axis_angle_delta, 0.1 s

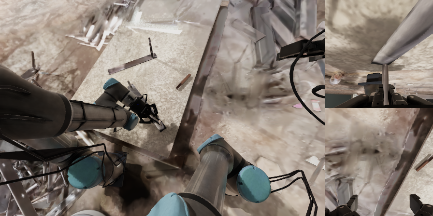R 371 -372 423, 47 -2 -88, 2 100 -1, 88. L 249 57 70, -45 -77 -46, 86 -50 0, 11. Camera 60 -7 758, 37 6 -93, 6 -100 -5

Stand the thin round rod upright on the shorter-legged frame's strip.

right gripper: 8.8
left position: -0.1 0.0 -0.6; rotation: 0.45 0.88 0.16 0.1; gripper: 0.0
